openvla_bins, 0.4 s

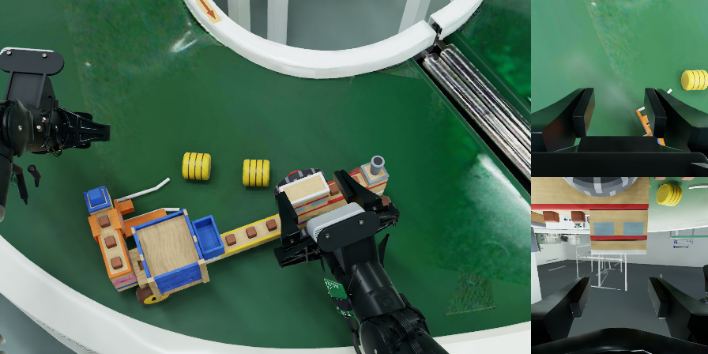R 59 14 929, -38 -73 58, -92 35 -17, 70. L -270 -68 950, 5 -8 100, 99 9 -4, 46. Camera 1019, 0 -43 -90

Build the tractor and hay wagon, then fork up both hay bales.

126 132 145 128 128 128 255 128 128 128 128 128 128 170
